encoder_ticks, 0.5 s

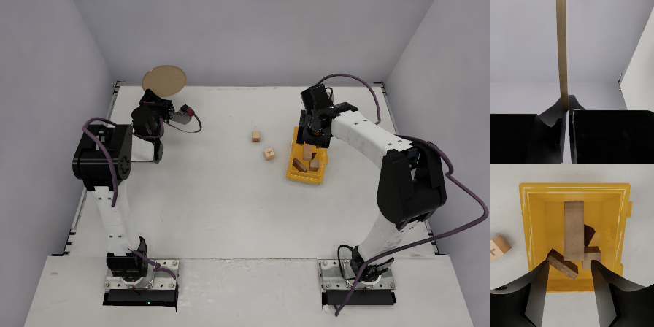R joints 18 103 75 -35 15 30, 390 -197 111, 49 -9 -87, -18 -98 0, 48. L joints 0 123 57 67 2 94, 562 340 159, 100 -1 -2, -2 0 -100, 5. Camera -115 15 870, 49 0 -87, 0 -100 0
2254,3221,2905,1646,2220,2390,48,2049,3449,2692,2811,2066,3120,5

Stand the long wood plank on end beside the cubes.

2240,3261,2887,1684,2197,2390,48,2049,3449,2692,2811,2066,3120,0
